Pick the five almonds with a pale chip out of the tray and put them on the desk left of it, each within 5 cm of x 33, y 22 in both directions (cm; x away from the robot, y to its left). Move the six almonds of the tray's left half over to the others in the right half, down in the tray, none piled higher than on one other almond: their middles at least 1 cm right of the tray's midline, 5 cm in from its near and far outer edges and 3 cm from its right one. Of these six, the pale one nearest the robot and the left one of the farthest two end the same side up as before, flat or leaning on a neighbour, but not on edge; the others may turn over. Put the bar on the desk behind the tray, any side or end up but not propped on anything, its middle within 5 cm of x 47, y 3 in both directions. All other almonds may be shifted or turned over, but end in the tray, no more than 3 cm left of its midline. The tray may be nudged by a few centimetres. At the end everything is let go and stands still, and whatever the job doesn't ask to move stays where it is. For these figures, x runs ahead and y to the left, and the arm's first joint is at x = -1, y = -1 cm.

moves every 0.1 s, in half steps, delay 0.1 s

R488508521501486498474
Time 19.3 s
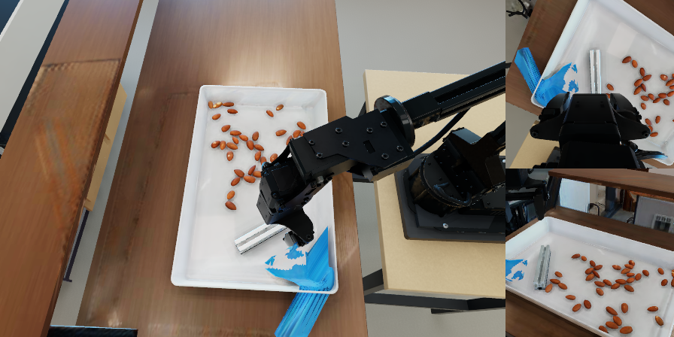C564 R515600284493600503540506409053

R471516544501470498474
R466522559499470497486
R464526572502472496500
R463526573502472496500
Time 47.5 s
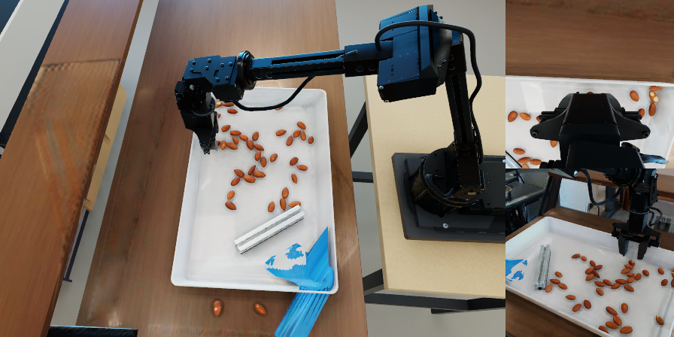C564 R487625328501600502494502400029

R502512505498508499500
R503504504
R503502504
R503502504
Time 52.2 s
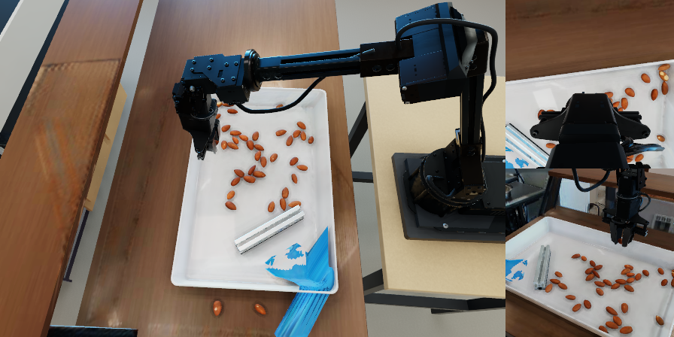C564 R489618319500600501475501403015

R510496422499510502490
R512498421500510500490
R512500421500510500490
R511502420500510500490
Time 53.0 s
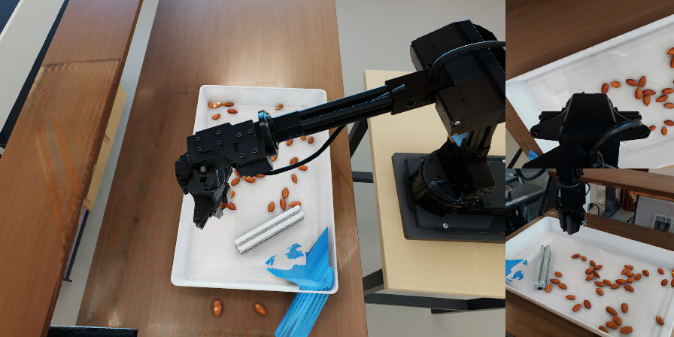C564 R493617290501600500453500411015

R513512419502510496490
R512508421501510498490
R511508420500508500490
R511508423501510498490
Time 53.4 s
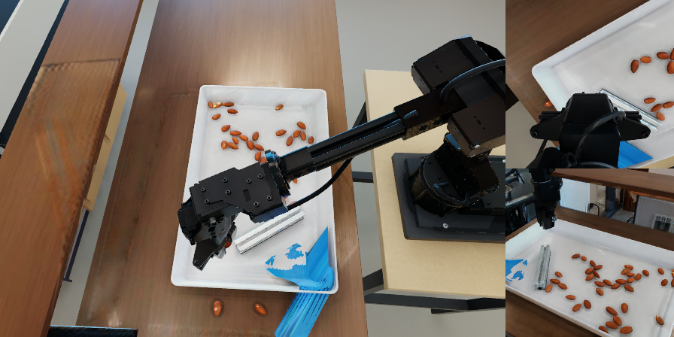C564 R494616275500600499444499417015

R516510423502510496490
R515510420501510498490
R514514422503510499490
R516516423503510499490
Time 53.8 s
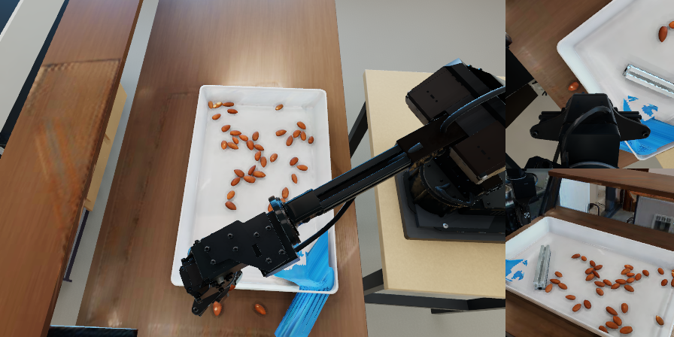C564 R496616261500600499434499425015

R514536440502508496490
R511550461501506498490
R507548477503506499490
R504542488
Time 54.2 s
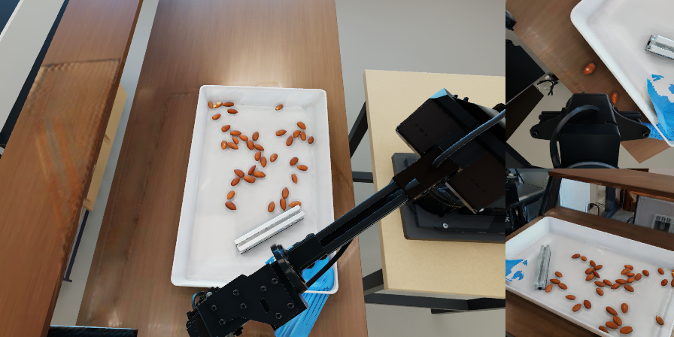C564 R498621251501600499428500430014

R507540495502500496490
R507538499
R504530500
R504526500
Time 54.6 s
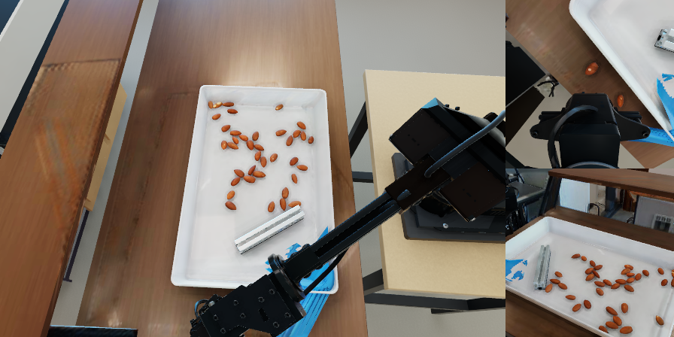C564 R498626249501600499427500431014

R504528500
R504528502
R504528502
R504526500
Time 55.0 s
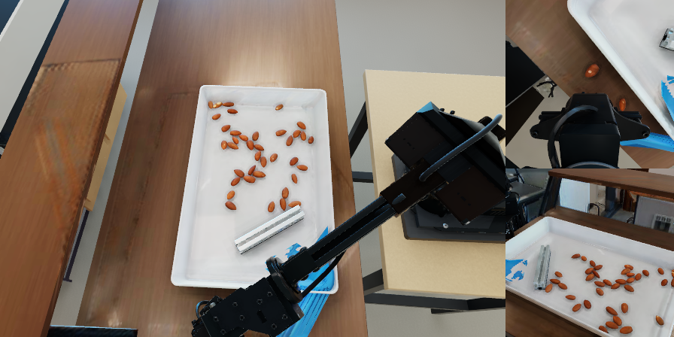C564 R498629249501600499427500431014

R504520500
R506516501
R504514500
R504512500
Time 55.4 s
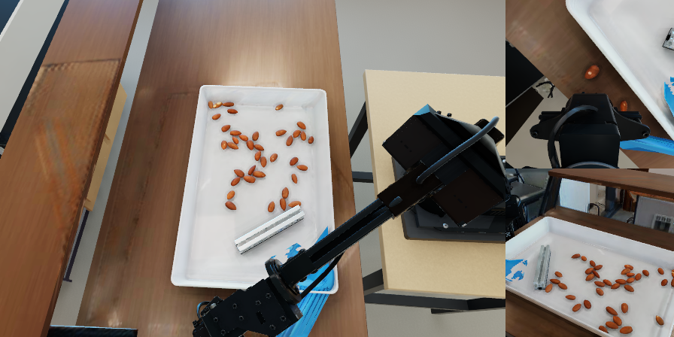C564 R498630249501600499427500431014

R504510500
R504510500
R502510501
R502506501
R502502501
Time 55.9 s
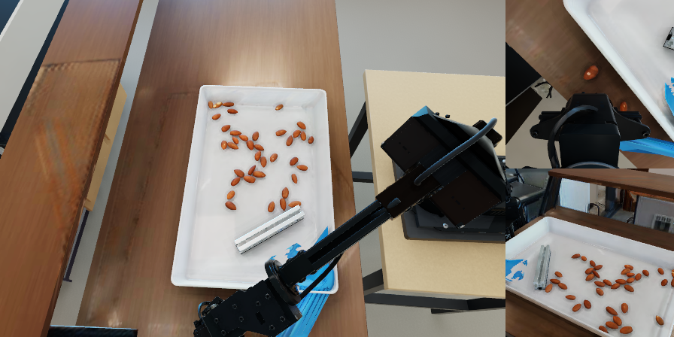C564 R498631249502600499427501431014

hold
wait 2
R501500498500502500515
R501500498500502500515
R500500500500500500511
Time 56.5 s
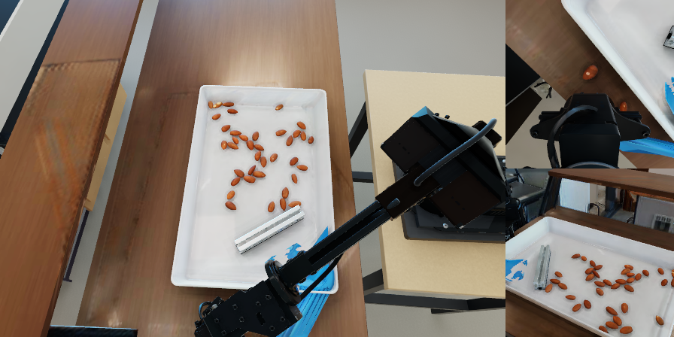C564 R499632249502600499427501432022

hold
hold
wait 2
R496466498499500502500
R494432499497500505500
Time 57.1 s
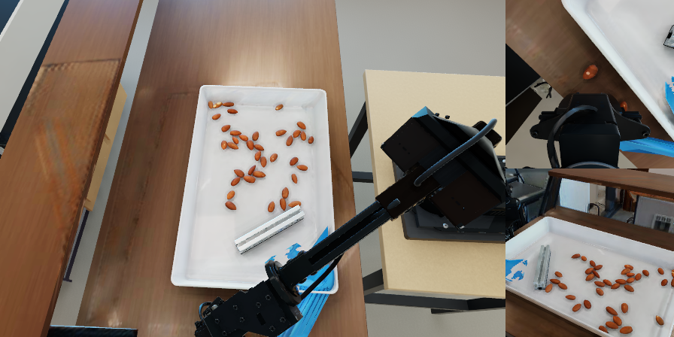C564 R499632249502600500427501432028

R496424509497508505500
R495420520497514505500
R500446545498516504500
R507470562499516502500
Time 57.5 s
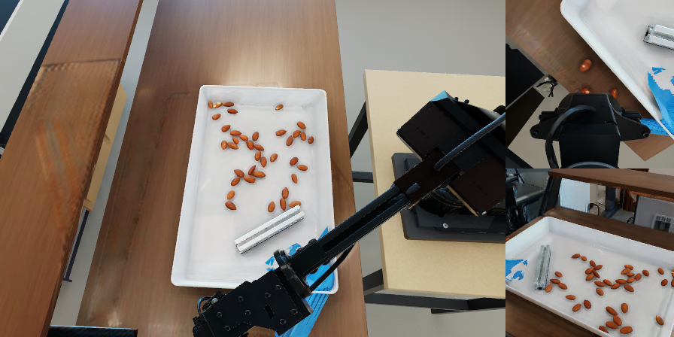C564 R500621251502600499424501434028

R511484577500520500500
R507490580499518502500
R508490578498518504500
R510490579498518504500
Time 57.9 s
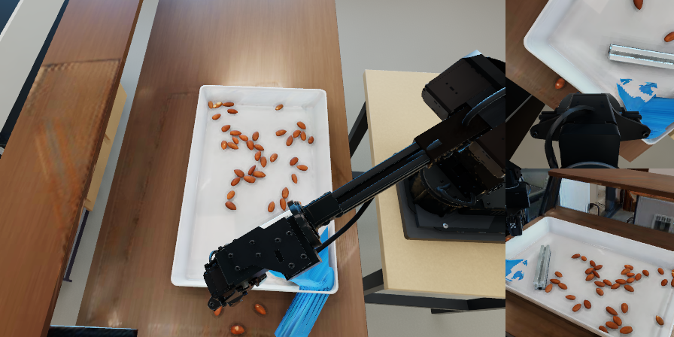C564 R502619264503600500418502443028

R512492580499518502500
R512490580499518502500
R510492579499520502500
R510492579499520502500
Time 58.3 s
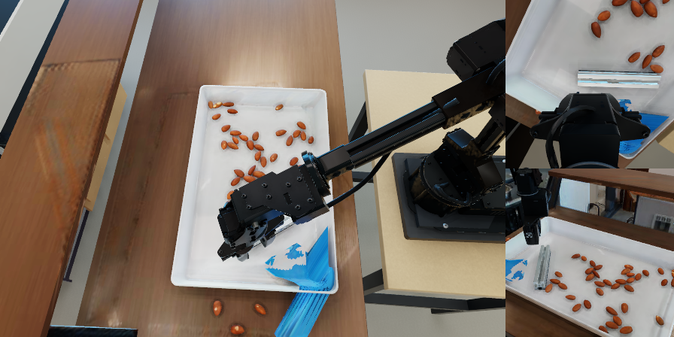C564 R505619278502600499412502453028

R512494580499518502500
R512492580501520503500
R512492580501520503500
R512494580499518502500
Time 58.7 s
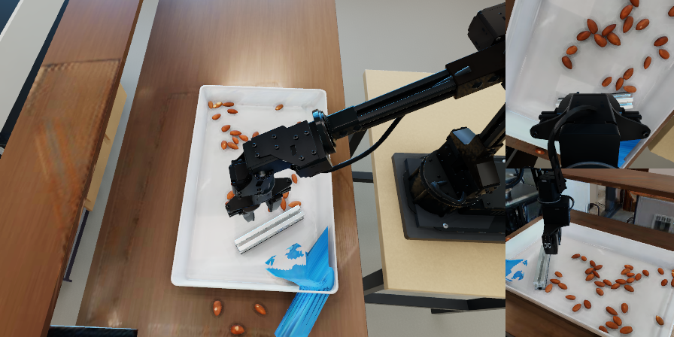C564 R507619292502600499407502464028

R514494580499518502500
R514494579499520502500
R514494579501520503500
R514496579501520503500
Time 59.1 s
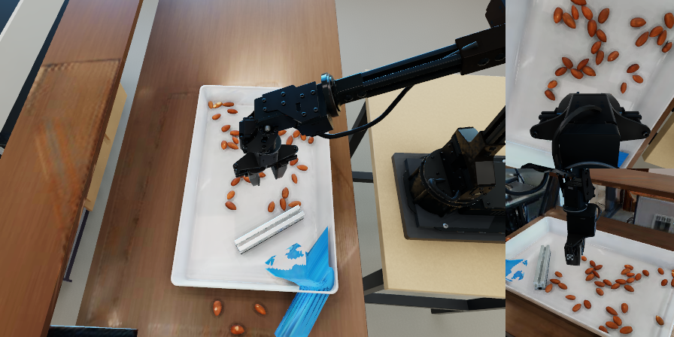C564 R510618306502600499403502474028

R514496579499520502500
R516496580499520502500
R515500581499520502500
R515506581500520500500
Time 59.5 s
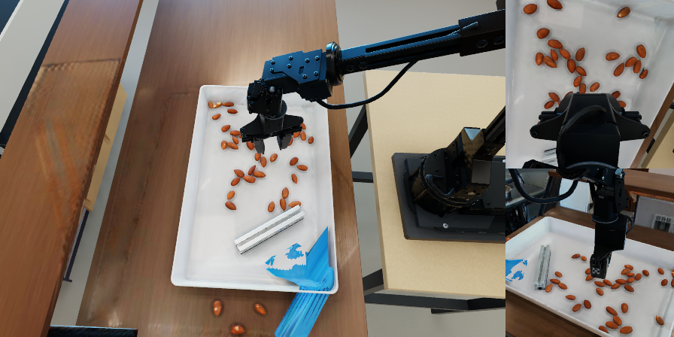C564 R512618321502600499401502485028

R516506580500520500500
R516506580500520500500
R514510576499520502500
R511510568499518502500
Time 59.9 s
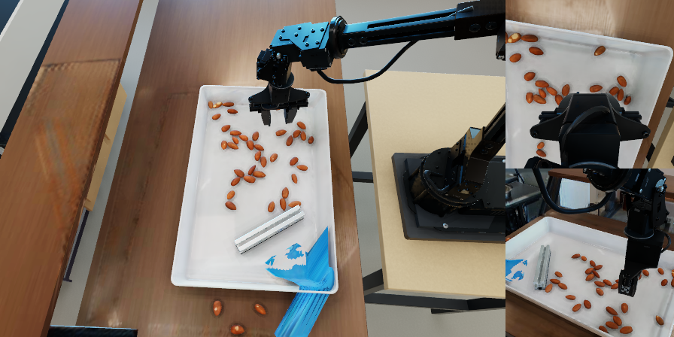C564 R515619335502600499400502496028

R510510552500514500500
R507512539499512502500
R505514534499510502500
R503514530499508502500
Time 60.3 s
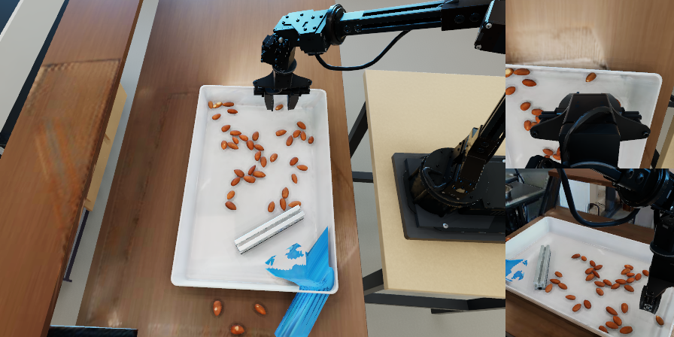C564 R517622344502600499400502504028

R503510521499506502500
R501510512499506502500
R501512507
R503514504498506499500
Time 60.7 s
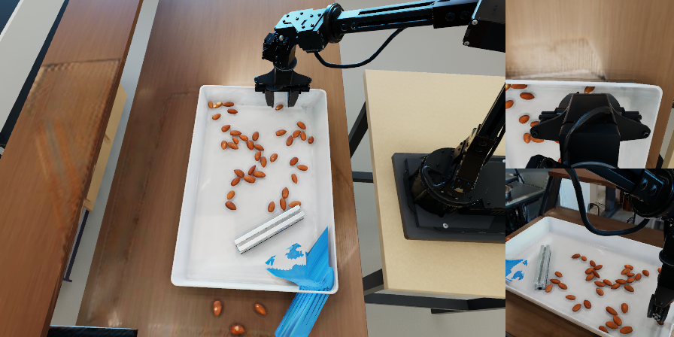C564 R517624347501600500400501507028

R503514504498506499500
R503514504
R504514504498506499500
R503510504497506501500
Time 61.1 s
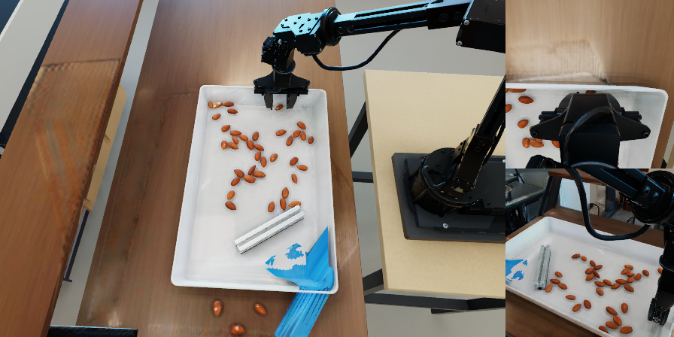C564 R517626347501600500400501508028

R503506504
hold
hold
hold
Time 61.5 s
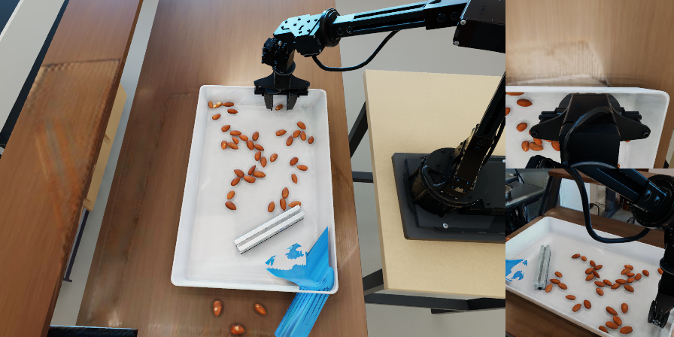C564 R517627347501600500400501509028

hold
hold
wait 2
R498506499
R499512497
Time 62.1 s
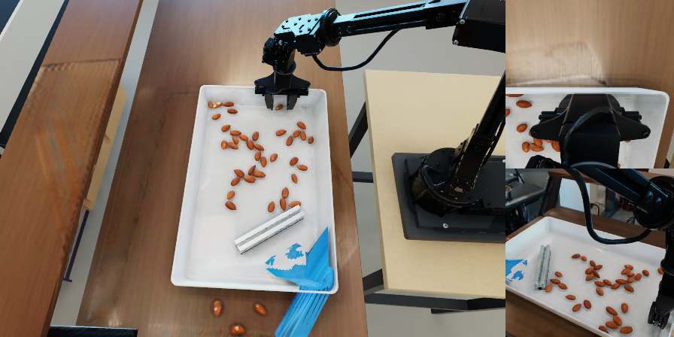C564 R517628348501600499400501510028

R500516496
R500516496501498498500
R497514496
R497514496
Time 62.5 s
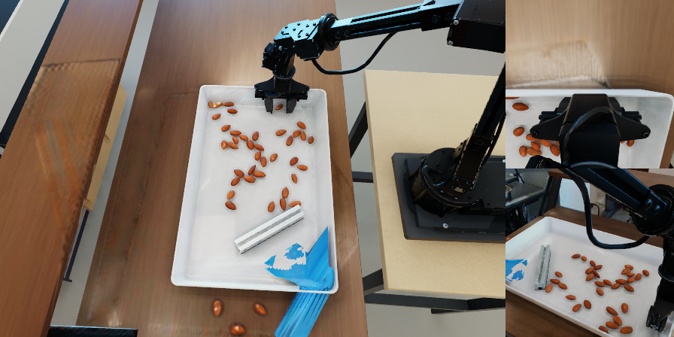C564 R517630347501600499401501510028

R499510497
R500504500
hold
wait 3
R498502499500498500478
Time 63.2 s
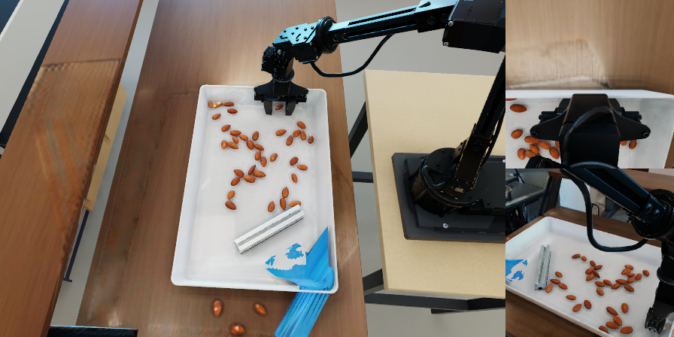C564 R517632347501600499401501510028

R500500500500498500478
R500500500500500500489
R500500500500500500494
R500500500500500500494
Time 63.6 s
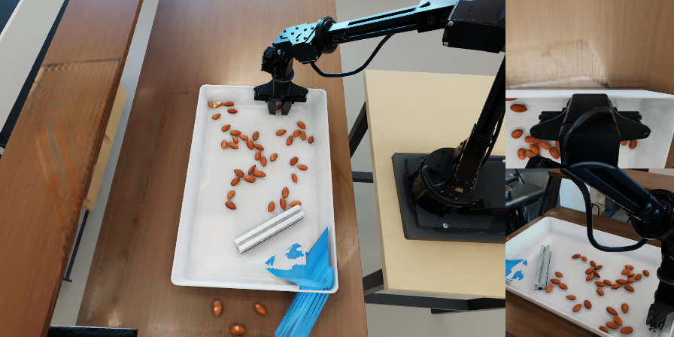C564 R517632347501600499401501510013

R500500500500500500494
R497482501502500501490
R495464502503500504490
R495454502
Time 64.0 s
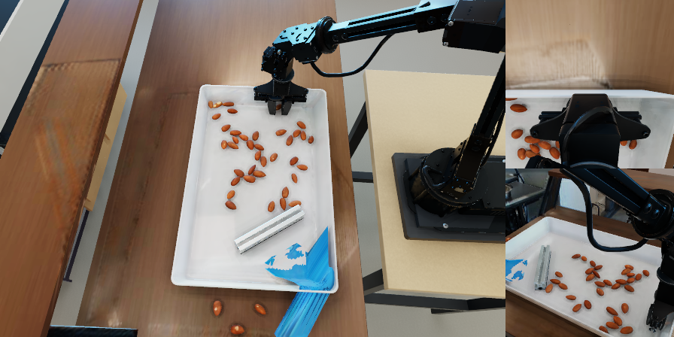C564 R517631347501600498401501510013

R496452503
R496464504
R497478505
R496486503
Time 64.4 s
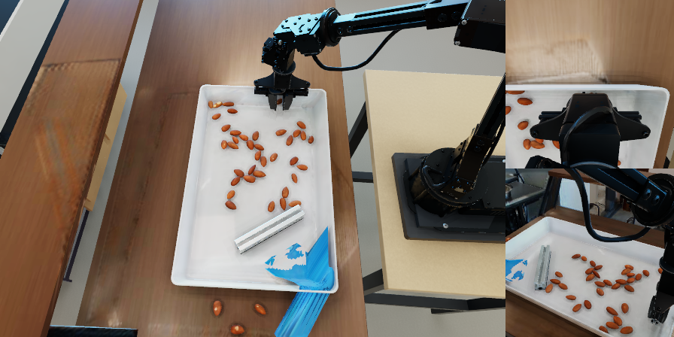C564 R517627347501600498401501510013

R497488501
R496486503
R498488504
R499492502
R500496500
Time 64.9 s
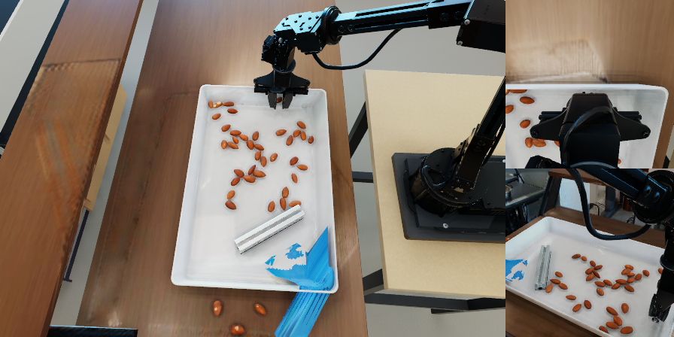C564 R517626347500600499401501510013

hold
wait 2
R498480486500494500490
R496464471500486500490
R493466452502486501490
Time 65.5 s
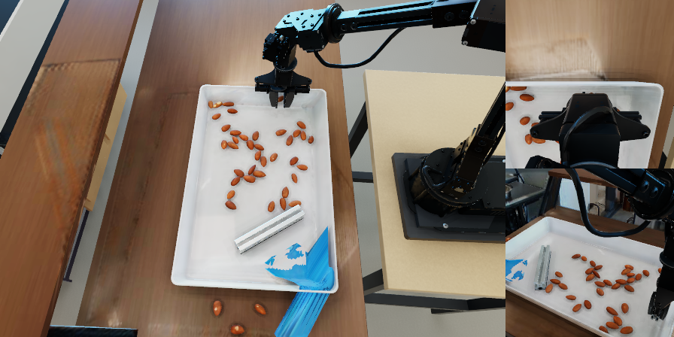C564 R517623346501600499400501509013

R493478434500486500490
R493486425500486500490
R494492421499484497490
R493496420498484499490
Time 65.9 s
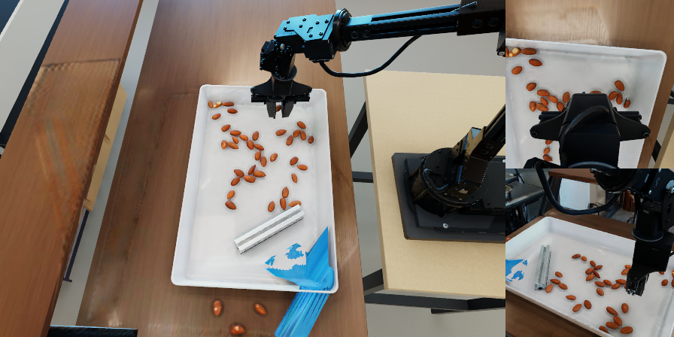C564 R515618334500600499400500501013

R493498420500484500490
R492500422500482500490
R490502421500482500490
R492504422500484500490
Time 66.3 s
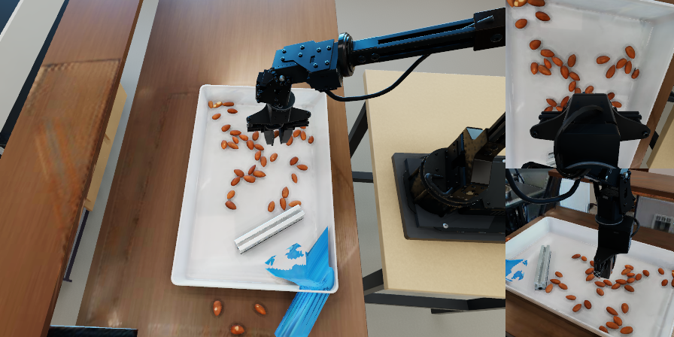C564 R514617320500600499400500492013

R494504421500484500490
R494506421501482498490
R494510421501482494490
R494510421500482496490
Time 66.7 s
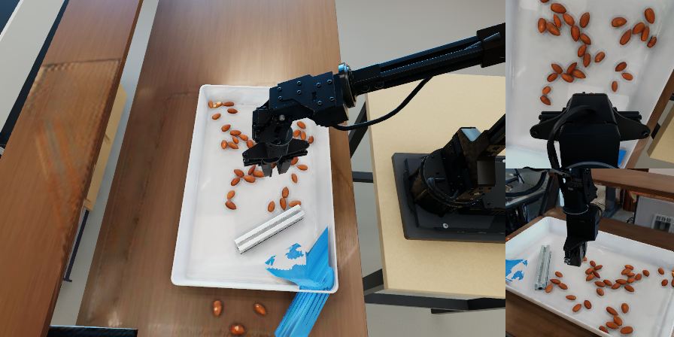C564 R513617305500600499401500483013

R492506422501484498490
R494508421501484498490
R494508421501482498490
R494508421501484498490
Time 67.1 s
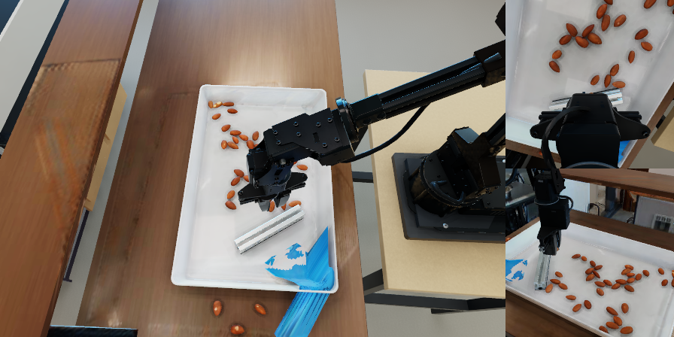C564 R511617291500600499403499474013

R494508421501484498490
R496508422502482496490
R496508422502482496490
R494508421501484498490
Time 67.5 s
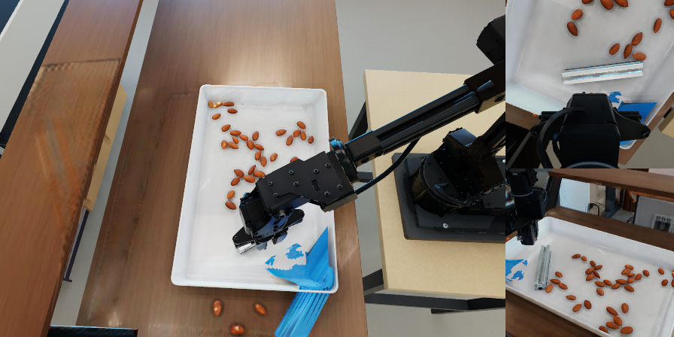C564 R509616276500600499406499465013

R496510422501484498490
R496510422501484498490
R496510422502484496490
R498514423502484496490
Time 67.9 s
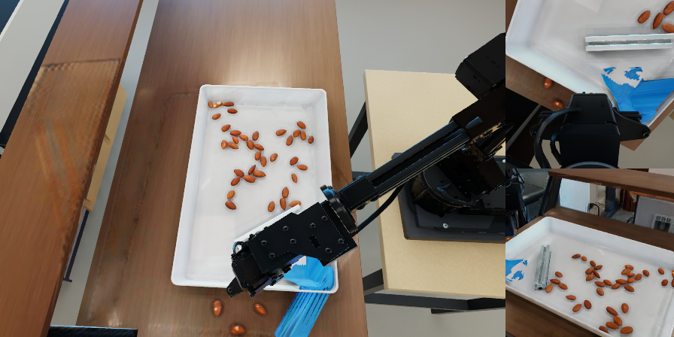C564 R508616262500600498410499457013

R497518425501486498490
R498538441503486499490
R500550460503484499490
R503546477502488496490
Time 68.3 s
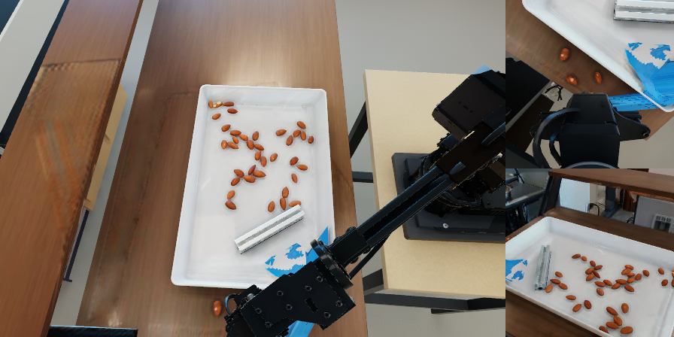C564 R507619250501600499414500449013

R501538489501492498490
R503536495
R505534498
R509530500
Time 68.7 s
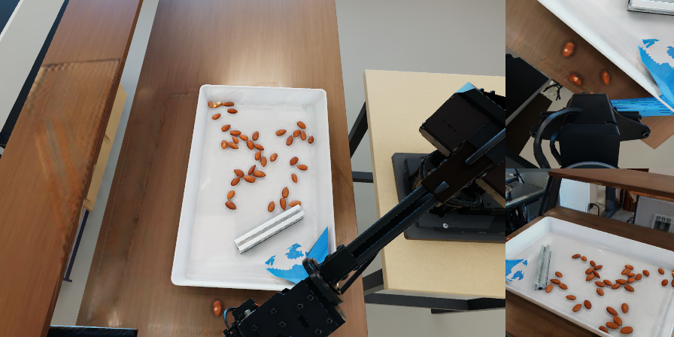C564 R506625247500600499416499446013

R508530502
R504528500
R504526500
R507528499
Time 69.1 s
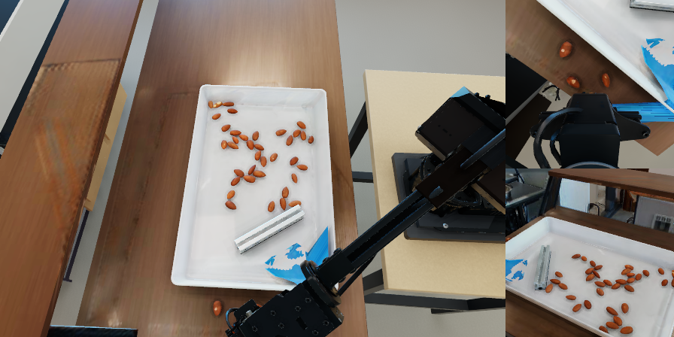C564 R507628247500600499416499446013

R507524499
R506518501
R504512500
R504512500
